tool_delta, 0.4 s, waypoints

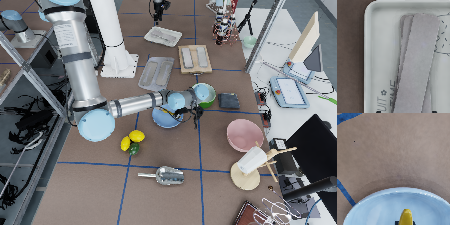R 42 951 635, -38 91 19, -45 -1 -89, 17. L -87 882 1563, 0 100 0, -39 0 -92, 68. Camera 1007, 0 83 56, 100 0 0

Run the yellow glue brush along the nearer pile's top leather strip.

R397429471484505461489 L500500500499500500499
